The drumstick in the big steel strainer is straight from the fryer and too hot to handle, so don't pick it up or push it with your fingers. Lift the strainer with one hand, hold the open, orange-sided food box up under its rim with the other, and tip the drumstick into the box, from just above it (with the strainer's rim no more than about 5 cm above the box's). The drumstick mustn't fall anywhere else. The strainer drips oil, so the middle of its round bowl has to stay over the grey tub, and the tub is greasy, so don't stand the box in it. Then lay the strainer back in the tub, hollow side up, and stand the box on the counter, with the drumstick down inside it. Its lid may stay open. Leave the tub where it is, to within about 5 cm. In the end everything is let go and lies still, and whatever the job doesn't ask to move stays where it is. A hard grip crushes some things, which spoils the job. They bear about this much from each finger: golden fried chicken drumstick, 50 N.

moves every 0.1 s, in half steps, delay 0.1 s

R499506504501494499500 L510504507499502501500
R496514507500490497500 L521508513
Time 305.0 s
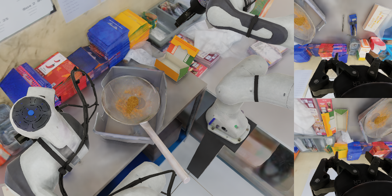C559 R537679458463588531431497427088e637635345 L413678332466588533429500429088e528634235

R493528516500480494500 L544514527496506504500
R487538524500470492500 L564518538494510506500
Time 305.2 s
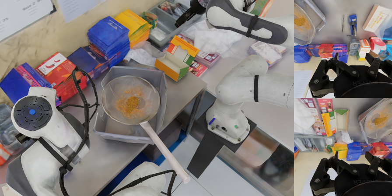C559 R538680458464588530433498426088e637635346 L414679333466588533429499430088e528634235

R480548531501464490492 L580522550494512508500
R474552534501460487492 L592522553497512508500
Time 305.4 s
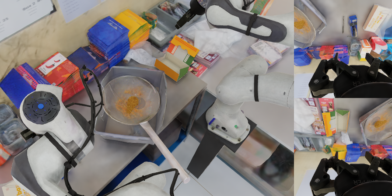C559 R538682460463589528438499422088e637633348 L417681335466589530427495432088e528634235

R474546531501464490493 L586518544501510507500
R476544532501464487500 L588518543501510507495
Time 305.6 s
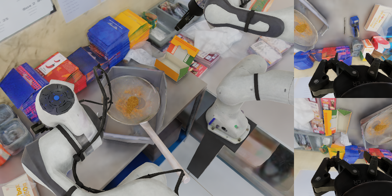C559 R536687461463590524446500416081e637630353 L422683339465589529425491435088e528635234

R479542535503462489500 L589518541501510507495
R482534532503466489500 L583516538501510507495
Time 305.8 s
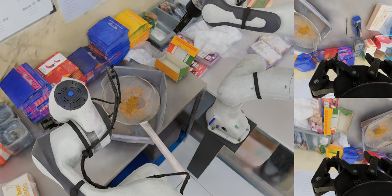C559 R535690462463590522451501413081e636628356 L426684342464589528423489437088e528636233

R480536537503464489493 L586518541501510507500
R479538538504462487493 L588520540501510507500
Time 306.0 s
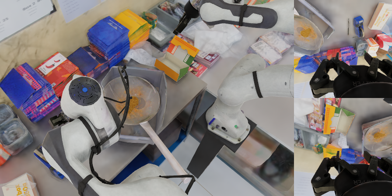C559 R534694464464591518461503408081e635624362 L433687346463589528421486440083e528637231

R480534537503466489493 L581518536503510506500
R479538538503464489500 L583522536500510506500
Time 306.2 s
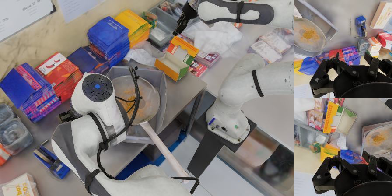C559 R533697466464592515470504405074e634622366 L439688349462588527420483443083e527638230

R480542540503462486500 L586524536500510506500
R482536538504466487500 L579520531501508504500
